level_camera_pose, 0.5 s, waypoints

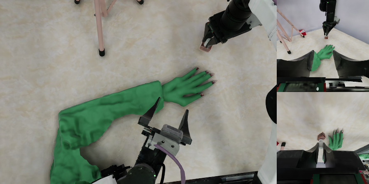R 216 675 321, 1 100 -1, 39 -1 -92, 15. L 88 609 108, 41 -8 91, 91 -1 -41, 71. Camera 767, 1 97 24, 100 -1 0
R554669330501600499539499408015 L522652277541492591591499459071

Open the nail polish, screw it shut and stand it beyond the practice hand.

R554678332500600500541500409000 L521655276542495591591502458072
